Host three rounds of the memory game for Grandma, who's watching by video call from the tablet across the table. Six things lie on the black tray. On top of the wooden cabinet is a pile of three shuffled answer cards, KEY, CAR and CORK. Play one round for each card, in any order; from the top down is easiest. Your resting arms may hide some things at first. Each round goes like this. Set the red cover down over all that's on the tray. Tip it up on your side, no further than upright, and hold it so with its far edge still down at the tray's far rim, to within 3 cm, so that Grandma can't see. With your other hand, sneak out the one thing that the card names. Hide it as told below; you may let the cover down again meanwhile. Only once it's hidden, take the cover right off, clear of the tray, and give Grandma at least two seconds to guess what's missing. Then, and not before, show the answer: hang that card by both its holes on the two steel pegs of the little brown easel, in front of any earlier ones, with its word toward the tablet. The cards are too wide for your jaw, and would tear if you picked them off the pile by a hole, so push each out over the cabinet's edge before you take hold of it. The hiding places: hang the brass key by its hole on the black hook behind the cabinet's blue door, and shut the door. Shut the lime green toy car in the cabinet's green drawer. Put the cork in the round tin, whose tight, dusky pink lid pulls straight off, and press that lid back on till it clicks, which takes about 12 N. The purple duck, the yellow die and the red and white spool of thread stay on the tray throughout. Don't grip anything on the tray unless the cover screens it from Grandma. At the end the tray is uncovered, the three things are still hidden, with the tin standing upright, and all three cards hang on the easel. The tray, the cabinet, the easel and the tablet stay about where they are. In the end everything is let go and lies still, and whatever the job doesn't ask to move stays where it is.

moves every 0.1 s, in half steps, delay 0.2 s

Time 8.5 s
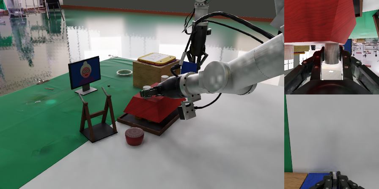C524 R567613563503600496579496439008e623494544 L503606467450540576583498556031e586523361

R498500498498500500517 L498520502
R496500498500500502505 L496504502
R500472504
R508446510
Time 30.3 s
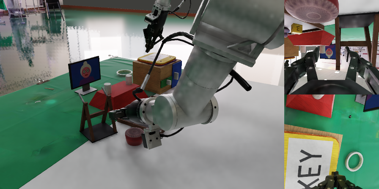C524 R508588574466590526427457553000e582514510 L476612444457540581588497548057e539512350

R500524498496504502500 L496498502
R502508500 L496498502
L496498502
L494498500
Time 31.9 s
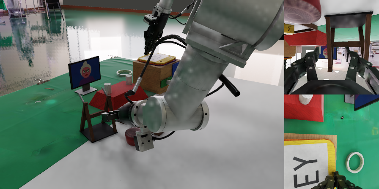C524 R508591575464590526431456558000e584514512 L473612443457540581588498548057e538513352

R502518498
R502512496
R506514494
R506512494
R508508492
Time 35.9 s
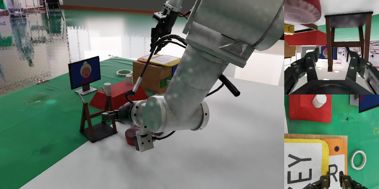C524 R518586568460585534434448555025e602524506 L473612443457540581588498548057e538513352

R551500470533494517500
R551500472531490519500
R553504468529486521500
R561504470527482521500
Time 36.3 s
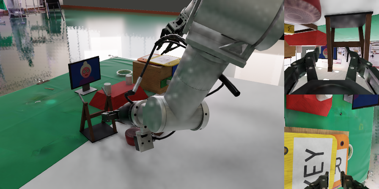C524 R526586563447568551443427538026e628531491 L473612443457540581588498548057e538513352

R563508464523478521500
R569506469519474523500
R571508465515470523500
R573510471511468520500
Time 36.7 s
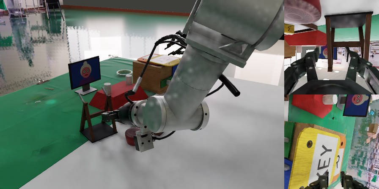C524 R536584556427546551455412515026e654525481 L473612443457540581588498548057e538513352

R571510473503464522500
R563514482499464522500
R554522488497464520500
R534528495495466518500
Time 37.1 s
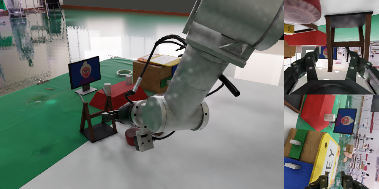C524 R548585549410529532470405502026e667517485 L473612443457540581588498548057e538513352

R518532505493468518500
R510532502491472514500
R510532500492478510500
R506520504496488506500
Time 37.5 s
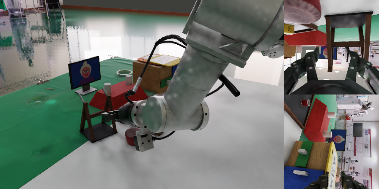C524 R553591547402517507483401502026e660518500 L473612443457540581588498548057e538513352

R498506512
R496500506
hold
R498496500e508496498
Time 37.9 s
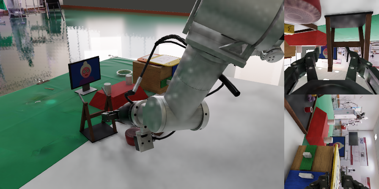C524 R554593547401515502485401503026e649522508 L473612443457540581588498548057e538513352

Re508496498
hold
hold
hold
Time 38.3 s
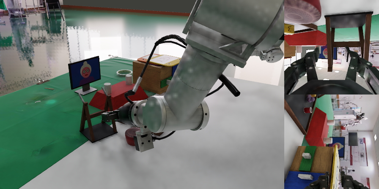C524 R554593547401514502486401503026e649522508 L473612443457540581588498548057e538513352

hold
hold
hold
hold
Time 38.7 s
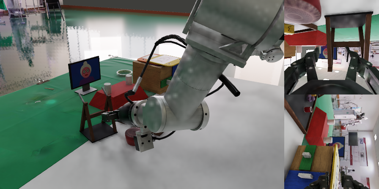C524 R554593547401514502486401503026e649522508 L473612443457540581588498548057e538513352

R472506497500502500500
R446510494
R440506490500502502500
R448506496
R470504497
R488500500e500500498
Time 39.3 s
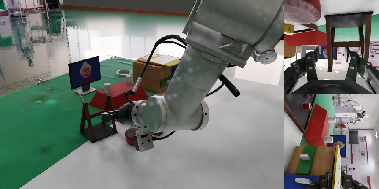C524 R544595546401515504485401503026e647523507 L473612443457540581588498548057e538513352

R498502498500500500475
R498500500500502500475
R498500500500502500484
R502506498498500498492
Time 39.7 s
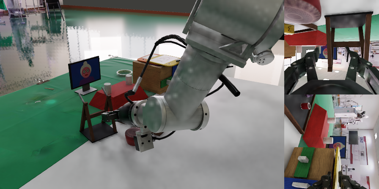C524 R542594546401513504487401502009e645524507 L473612443457540581588498548057e538513352

R502506498498500498492
R502506498500500498492
R502478498
R502448496502498498492
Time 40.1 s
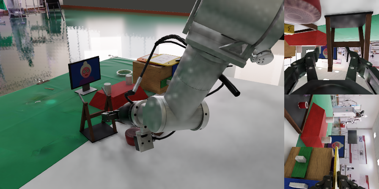C524 R542594546401514504487401503009e647523507 L473612443457540581588498548057e538513352

R508442494502486500492
R512454494500474500494
R528446499500472500500
R540422503500476502500
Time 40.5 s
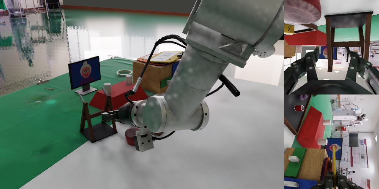C524 R545587545401516495484401501005e655517509 L473612443457540581588498548057e538513352

R536430497500502504500
R524448489498528504496
R505466464496524502496
R482468459498516504496
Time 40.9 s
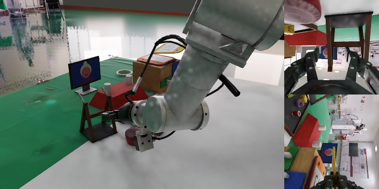C524 R552576547401516497484401501005e663511511 L473612443457540581588498548057e538513352

R444470450500508506496
R423476429498502506496e499514472
R403476412498498506496e487524473
R394480402
